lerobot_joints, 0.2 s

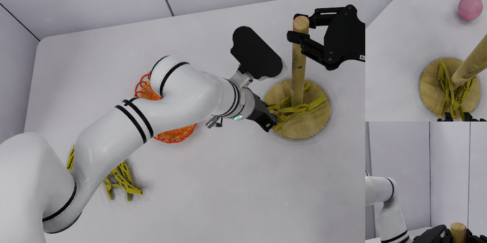R joints 35 112 -62 -52 -82 -79 88, 467 -46 322, 39 91 -9, 92 -40 0, 22. L joints -66 -107 133 46 108 52 -168, 437 8 73, 21 -31 -93, -83 -55 0, 23. Camera 144 -12 863, 33 22 -92, 2 -97 -22
{"right_j1.pos": 34.8, "right_j2.pos": 112.4, "right_j3.pos": -62.5, "right_j4.pos": -51.8, "right_j5.pos": -81.6, "right_j6.pos": -78.9, "right_j7.pos": 88.4, "right_grip.pos": 35, "left_j1.pos": -65.9, "left_j2.pos": -106.6, "left_j3.pos": 133.4, "left_j4.pos": 45.6, "left_j5.pos": 108.3, "left_j6.pos": 52.1, "left_j7.pos": -168.2, "left_grip.pos": 37}

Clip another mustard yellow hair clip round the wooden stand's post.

{"right_j1.pos": 34.8, "right_j2.pos": 112.4, "right_j3.pos": -62.5, "right_j4.pos": -51.8, "right_j5.pos": -81.6, "right_j6.pos": -78.9, "right_j7.pos": 88.4, "right_grip.pos": 0, "left_j1.pos": -67.2, "left_j2.pos": -107.7, "left_j3.pos": 132.9, "left_j4.pos": 43.2, "left_j5.pos": 107.7, "left_j6.pos": 51.9, "left_j7.pos": -167.2, "left_grip.pos": 57}
